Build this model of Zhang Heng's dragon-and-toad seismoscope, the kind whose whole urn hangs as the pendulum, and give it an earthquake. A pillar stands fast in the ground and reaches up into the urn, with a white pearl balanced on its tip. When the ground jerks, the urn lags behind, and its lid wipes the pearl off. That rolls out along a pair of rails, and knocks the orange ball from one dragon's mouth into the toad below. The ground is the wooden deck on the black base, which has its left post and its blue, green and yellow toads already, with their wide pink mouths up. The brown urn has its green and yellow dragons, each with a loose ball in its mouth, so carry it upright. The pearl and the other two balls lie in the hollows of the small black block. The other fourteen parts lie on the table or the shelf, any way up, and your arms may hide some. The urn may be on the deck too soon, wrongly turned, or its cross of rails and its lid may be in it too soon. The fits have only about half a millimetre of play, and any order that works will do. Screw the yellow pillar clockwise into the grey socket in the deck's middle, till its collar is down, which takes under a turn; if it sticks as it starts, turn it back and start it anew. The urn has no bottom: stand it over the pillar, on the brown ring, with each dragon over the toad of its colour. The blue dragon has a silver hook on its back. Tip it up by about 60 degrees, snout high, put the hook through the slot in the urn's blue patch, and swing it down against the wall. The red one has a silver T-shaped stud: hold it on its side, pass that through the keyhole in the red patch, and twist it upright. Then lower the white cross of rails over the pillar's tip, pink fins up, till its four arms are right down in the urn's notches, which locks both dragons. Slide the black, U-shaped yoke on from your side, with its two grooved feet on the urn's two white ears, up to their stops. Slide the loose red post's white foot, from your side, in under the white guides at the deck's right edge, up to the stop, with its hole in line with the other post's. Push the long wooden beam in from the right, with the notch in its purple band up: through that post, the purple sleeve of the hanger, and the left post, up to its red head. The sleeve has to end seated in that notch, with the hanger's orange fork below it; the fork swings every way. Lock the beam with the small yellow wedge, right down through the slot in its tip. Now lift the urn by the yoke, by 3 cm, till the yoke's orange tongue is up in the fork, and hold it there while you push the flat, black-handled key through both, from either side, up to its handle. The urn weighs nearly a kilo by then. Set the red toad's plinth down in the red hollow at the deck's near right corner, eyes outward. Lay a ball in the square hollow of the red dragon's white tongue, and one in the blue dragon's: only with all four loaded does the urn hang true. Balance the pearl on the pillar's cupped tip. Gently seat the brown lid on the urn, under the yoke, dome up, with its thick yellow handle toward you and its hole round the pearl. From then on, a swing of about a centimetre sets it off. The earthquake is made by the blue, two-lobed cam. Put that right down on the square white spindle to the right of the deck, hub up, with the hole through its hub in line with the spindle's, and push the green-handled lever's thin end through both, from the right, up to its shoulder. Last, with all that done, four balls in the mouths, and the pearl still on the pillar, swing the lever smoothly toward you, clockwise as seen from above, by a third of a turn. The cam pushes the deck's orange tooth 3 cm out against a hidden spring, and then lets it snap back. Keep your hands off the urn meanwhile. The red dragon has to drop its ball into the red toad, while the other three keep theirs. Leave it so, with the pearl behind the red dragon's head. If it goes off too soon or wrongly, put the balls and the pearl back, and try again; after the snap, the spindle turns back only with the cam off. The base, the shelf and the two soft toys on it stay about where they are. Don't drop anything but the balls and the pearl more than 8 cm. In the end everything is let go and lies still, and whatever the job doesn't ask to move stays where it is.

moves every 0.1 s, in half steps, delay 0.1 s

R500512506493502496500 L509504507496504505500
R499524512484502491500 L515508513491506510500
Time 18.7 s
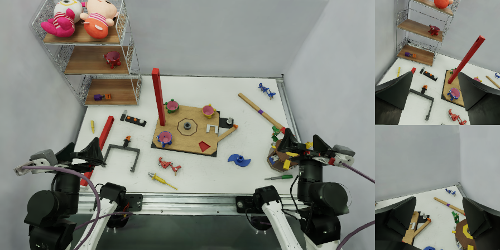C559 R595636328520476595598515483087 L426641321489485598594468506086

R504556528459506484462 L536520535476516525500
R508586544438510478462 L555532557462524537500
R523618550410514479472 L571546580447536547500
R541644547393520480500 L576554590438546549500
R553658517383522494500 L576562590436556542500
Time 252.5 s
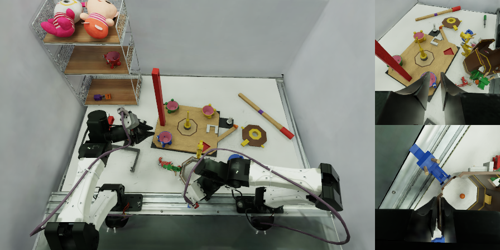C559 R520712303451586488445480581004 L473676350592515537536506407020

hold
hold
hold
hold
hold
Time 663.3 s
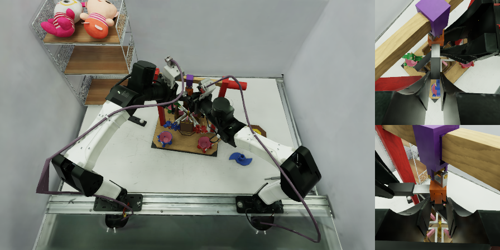C559 R507667389440502580580501560026 L496659378568552552560501420017

R499488502506500502490
R499488502
R499488502
R498488501
R498488501
R498488501
R498486501
R498488501
R498488501
R498488501
R498486501505500505490
R498486501505500505490
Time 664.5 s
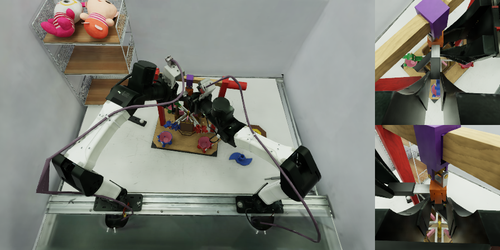C559 R507668389440503580580500560026 L496659378568551552560501420017

R499484502505500505490
R499484502505500505490
R499484502505500505490
R499482502505500505490
R499482502504500507490
R499482502506500508490
R499482502506500508490
R498482501506500508490
R499482502506500508490
R499482502506500508490
R499482502507500506490
R499482502507500506490
R498482501507500506490
R498482499507500506490
R498482499507500506490
R498482501507500506490
R498482501507500506490
R498482501507500506490
R498482501507500506490
R498482501507500504490
R498482501507500504490
R499482502507500504490
R499482502507500504490
R499480502507500504490
R499480502507500504490
R498478501507500504490
R498478501507500506490
R498476501507500506490
R498476501507500506490
R499476502507500506490
R498478501507500504490
R499478502507500506490
R499476502507500506490
R498478501507500506490
R498478501507500504490
R498478501507500504490
R499478502507500506490
R499478502507500506490
R498478501507500506490
R498478501507500504490
R499478502507500504490
R498478501507500504490
R498476499507500506490
R499476502507500506490
R498474501507500506490
R498474499507500506490
R498474501507500506490
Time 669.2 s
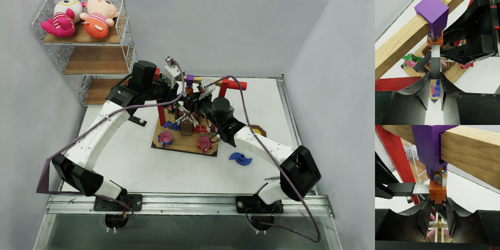C559 R507668389440502580580501560026 L496659378568551552560501420017

R498476499507500506490
R498476499507500504490
R498478499507500504490
R498478499507500504490
R498478499507500506490
R500478500507500506490
R499478502507500506490
R499478502507500504490
R500478500507500504490
R500480500507500504490
R500482500507500506490
R500482500507500506490
R500480500507500506490
R500482500507500506490
R500482500507500506490
R500482500507500506490
R500482500507500506490
R500482500507500506490
R500480500507500506490
R498482499507500506490 L498500501
R500482500507500506490
R500482500507500506490 L499498504501500498490
R499482502507500506490 L499498504
R500482500507500504490 L500498506499500498490
R498480499507500504490 L502498507
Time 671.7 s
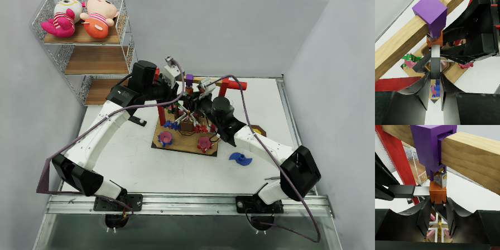C559 R507667389440502580580501560026 L497659378569551552560501420017

R500482500507500504490 L504498507
R499482502507500506490 L507498506
R499482502507500506490 L507498506
R498480499507498506490 L506498508
R496482499507498506490 L504498507
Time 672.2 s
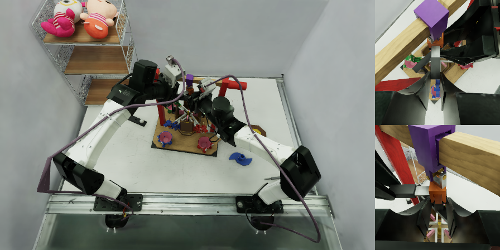C559 R507667389441502580580501559026 L497659379569551551560501420017

R496482499507498506490 L503498505
R496482499507498506490 L501500502
R498482499507498506490 L501500502
R498482499507498506490
R496482499507498506490
R496482499507498504490
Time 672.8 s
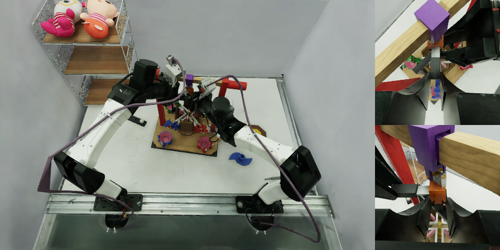C559 R507667389440502580580501560026 L498659379569551551560500420017

R498480501507500504490
R498480501507500506490
R499480502507500506490
R499480502507500506490
R499480502507500506490
R498480501507500506490
R498480501507500506490
R498480501507500504490
R499482502507500504490 L499500502
R499482504507500504490 L501500502
R499482504507500506490 L503500503
R498482501507500506490 L505500504
R498480501507500506490 L507498506
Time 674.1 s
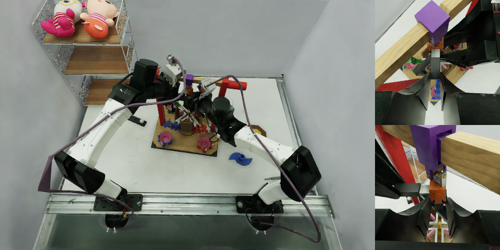C559 R507667389440502580580501560026 L498658379569551551560500420017

R498480501507500506490 L509498507
R499480502507500506490 L510498507
R499480502507500506490 L510498507
R498480501507500506490 L510498507
R498480501507500506490 L510498507
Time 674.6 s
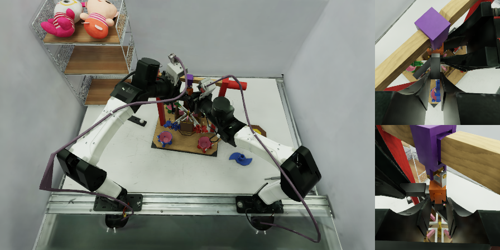C559 R507667389440502580580501560026 L500659381570550551559499419017

R498480501507500506490 L509498507
R499480504507500504490 L509498507
R499480502507500504490 L505498504
R499480502507500506490 L503498503
R498480501507500506490
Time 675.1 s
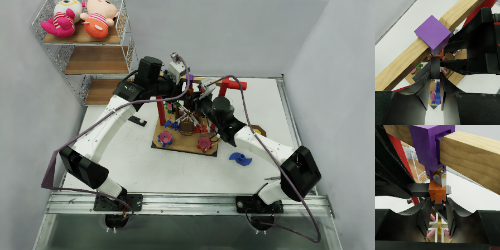C559 R507667389440502580580501560026 L501659382570550551559499419017

R498480501507500506490
R498480501507500504490
R498480501507500506490
R498480501507500506490
R498480501507500506490
R498480501507500506490
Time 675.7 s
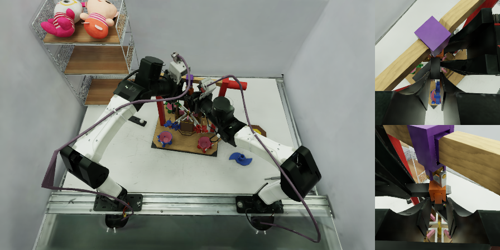C559 R507667389440502580580501560026 L501658382569551551560500420017

R499480502507500506490
R499480502507500504490
R499480502507500504490
R498480501507500504490
R498480501507500506490
R498480501507500506490
R499482502507500506490
R499480502507500506490 L500500500
R499480502507500506490 L500500500500500500514
R498480501507500506490 L500500500500500500510
R498480501507500506490 L500500500500500500509
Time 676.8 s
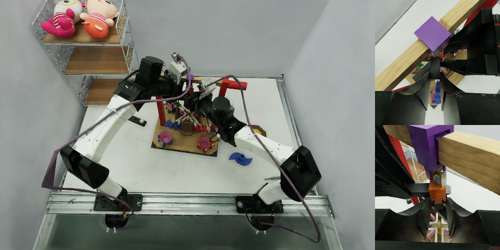C559 R507667389440502580580501560026 L502658382569551552560500420027

R498480501507500506490
R499480502507500506490 L499506498
R499480502507500506490 L499506498
R499480502507500504490 L497506497
R498480501507500504490 L495504496
R498482501507500504490 L487502488
R498482501507498504490 L478496481497502503500
R498486501505498504490 L466488474
R498488501505498504490 L455478462
R496490499505498504490 L455468462
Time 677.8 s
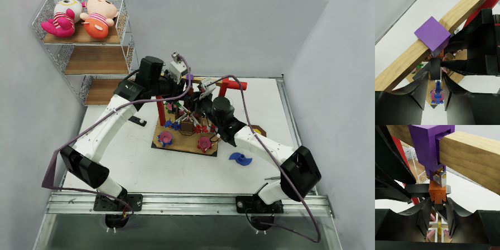C559 R507667389440502580580501560026 L501659381568553551560499420026

R498494499505498504490 L456460465502502499500
R498496499 L468464472
R498500499 L477478477
R497502497506498502490 L485488481
R499502498 L486492484
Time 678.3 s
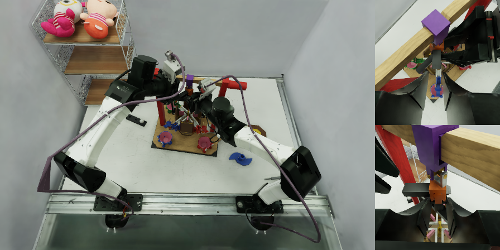C559 R507668389439503579580501561026 L497655379568551552561499421026

R498504499 L485490485
R498506499 L485490485
R498508499 L487490486
R498512499 L491488489
R499514502 L496492493
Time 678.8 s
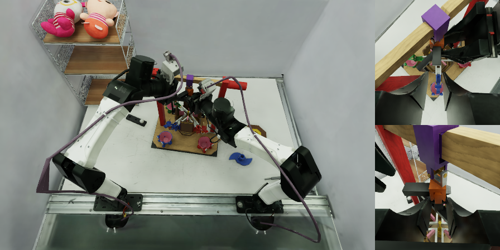C559 R507668389439501579579501561026 L495654377569551551560499420026

R499516502
R499516502 L501504502
R498518501501500498490 L501506504
R498518501 L501504504
R498518501 L501504504
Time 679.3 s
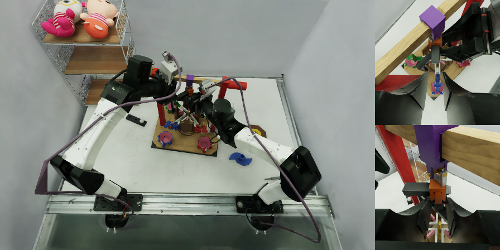C559 R507668389439500579579500561026 L495653376569551551559500419026

R499518502 L501504504
R499518502 L501504504
R499516502 L501504504
R499516502 L501504502
R499516504 L501504502
R499516504 L501504502
R499516504 L501504502
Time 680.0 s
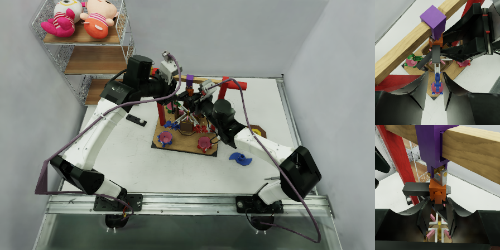C559 R507667389439499579579500561026 L495653376569551551559500419026

R499516502 L501504502
R499516502 L501504502
R499516502 L501504502
R499516502
R499514502
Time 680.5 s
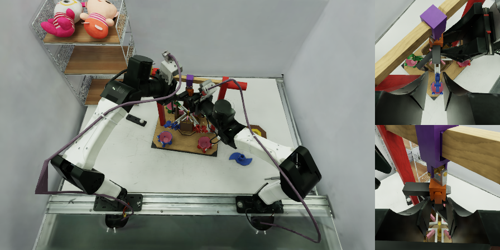C559 R507667389439498579579500561026 L495653377569551551559500419026

R498514501
R498514501
R499514502
R499514502
R499514502
R500514500
R500512500
R500512500
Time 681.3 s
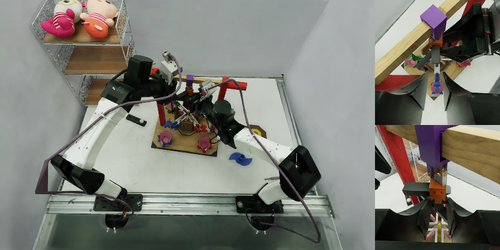C559 R507668389439498579579500561026 L495653377569551551559500419026

R500512500
R500512500
R500512500
R500512500
R500512500
R500512500
R500512500
R500510500
R500506500498500499490 L493502496
R500500500500500500490 L483504493500496500500
R500500500500500500524 L453510476500490500500
R500500500500500500524 L422512461500484500500
R500500500500500500522 L388514454502472499500
L373512456505462497500
R502502499 L371536480502450499500
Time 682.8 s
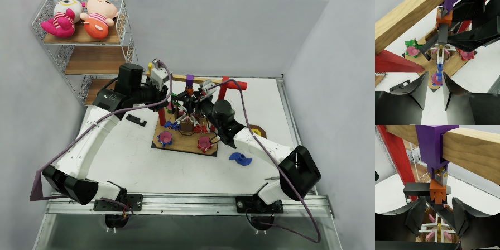C559 R507667389439497579579500561048 L481659371562553557568499427026

R503504497 L374556504498442499500
R512504487 L376576525494434500500
R517506476 L376584534492430500500
R536510454495502496500 L387586539492432500500
R549512437490502497500 L401582543492436498500
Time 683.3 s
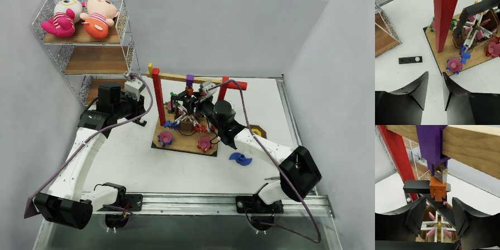C559 R508668387439498579579500561048 L457675373535559573591498458026

R566504415481506495500 L433590554490446499511
R574504400471508494500 L457604565485454500511
R584518393456514494500 L479626569481460503509
R591540393443520494500 L488642565478462504500
R594596408429532493500 L495638548479466507500
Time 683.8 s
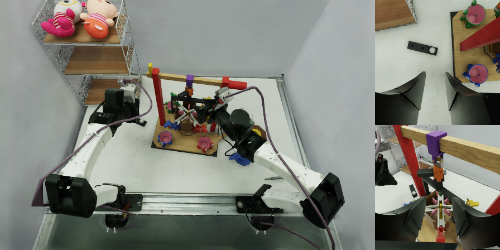C559 R522659370442502582582507558048 L447699382513570570599497485038

R596642423417542491500 L500626537481472507500
R602670433415552486500 L502592523488478505500
R612682434415560484500 L500564515493484504500
R618672429424562483500 L500530506499488502500
R623658426435564482500 L503508505502492501500
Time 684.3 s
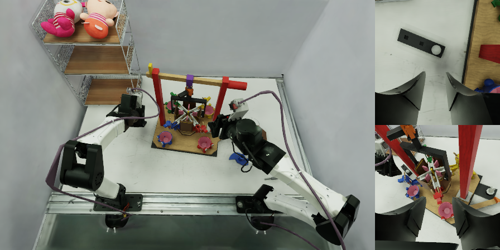C559 R538678358464537586593523529048 L447719386503578562600499496038

R614644434445560482500
R606636442454556481500 L502504499
R598634449460552478500 L503504497
R595630452465550478500 L504504495
R595624452469548477500 L502506494
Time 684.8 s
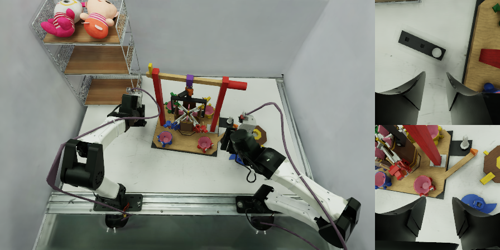C559 R553699349492561579598520494048 L447719387502577564600499497038

R595618452472548475500 L501506496
R593608451474544474500 L499506496
R593598451477540473500 L499504496
R580574458482532474500 L499502496
R569556463488524478500
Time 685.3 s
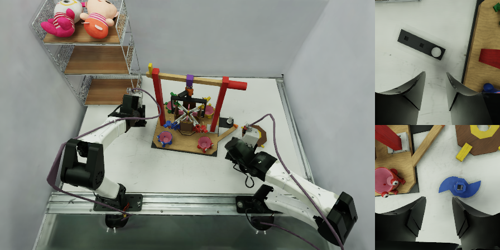C559 R564717343513571569596509472048 L448719387502577563600499498038

R551534473493518481500
R543524479494514484500
R538518482494510484500
R538516484494510484500
R536516483494508484500
